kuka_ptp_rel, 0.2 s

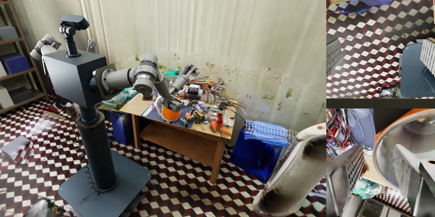R joints -54 99 123 -85 25 107 71, 581 -183 210, 20 49 -85, -91 -23 -34, 32. L joints 42 93 -98 -108 -22 149 -29, 383 424 245, 2 0 -100, -3 -100 0, 81. Camera -555 -860 910, 70 47 -54, 56 -83 0

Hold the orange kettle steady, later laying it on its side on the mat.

R: PTP_REL {A1 0.12, A2 -0.63, A3 -0.64, A4 0.48, A5 0.48, A6 -0.08, A7 0.27}
R: GRIP(0.0)
